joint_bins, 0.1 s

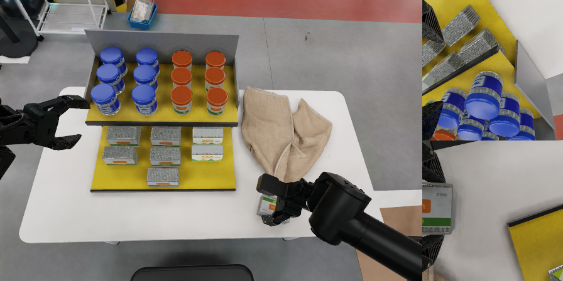R joints -21 -65 46 -130 -15 64 40, 321 -239 22, 9 25 -96, 95 -32 1, 69. L joints -17 56 -2 -105 160 18 70, 514 293 237, 49 -43 -76, 66 -39 64, 83. Camera 149 -2 866, 44 -6 -89, -2 -100 6

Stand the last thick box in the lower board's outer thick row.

127 126 125 124 125 133 129 75 135 128 132 122 124 128 122 222
